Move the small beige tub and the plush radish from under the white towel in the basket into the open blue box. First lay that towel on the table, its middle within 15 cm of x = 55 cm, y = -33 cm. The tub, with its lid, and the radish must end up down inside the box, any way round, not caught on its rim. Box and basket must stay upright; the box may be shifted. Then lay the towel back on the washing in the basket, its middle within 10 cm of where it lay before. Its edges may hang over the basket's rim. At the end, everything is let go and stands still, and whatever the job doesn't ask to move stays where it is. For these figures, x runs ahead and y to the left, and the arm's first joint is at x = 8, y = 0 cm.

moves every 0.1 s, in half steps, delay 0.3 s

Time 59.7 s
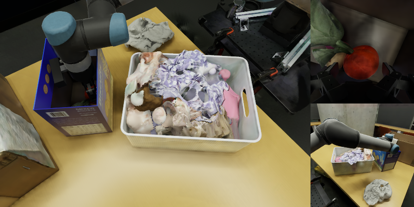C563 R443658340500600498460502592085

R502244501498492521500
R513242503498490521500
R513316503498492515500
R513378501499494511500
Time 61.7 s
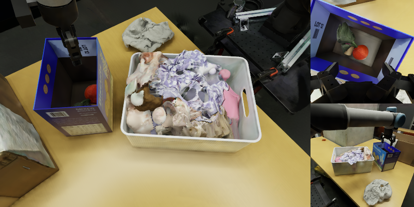C563 R443606340486599496455497589085

R600482703533592485500
R609480704536592486500
R606482686532584489500
R589484647527566492500
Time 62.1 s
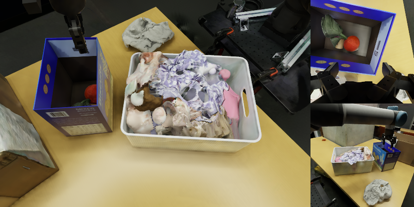C563 R450604356492599507480491597085

R561490601517544495500
R538496562512526497500
R520498534506514498500
R511502518503508497500
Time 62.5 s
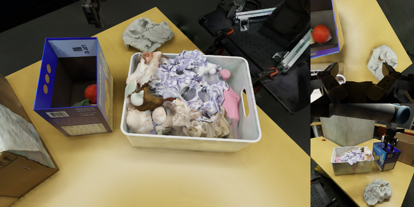C563 R460602375500598520508480598085

R505502511
R504502507
R502502506
R499502504
